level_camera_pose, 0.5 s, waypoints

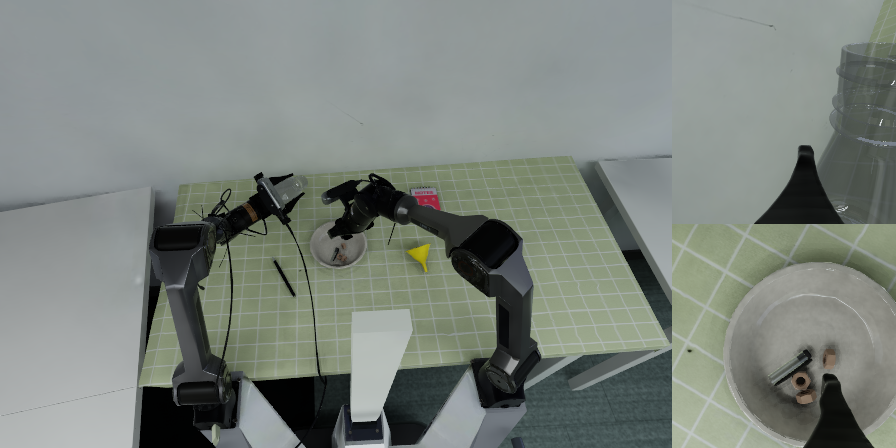R 11 837 554, -22 94 26, 85 5 53, 35. L -132 799 670, 72 11 68, 48 63 -61, 49. Camera 930, -2 82 56, 100 3 0
R503709388478594526585505553035 L467700417572511568548563439049

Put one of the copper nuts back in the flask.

R502710385492599513586501550034 L465706418571511570553558438044
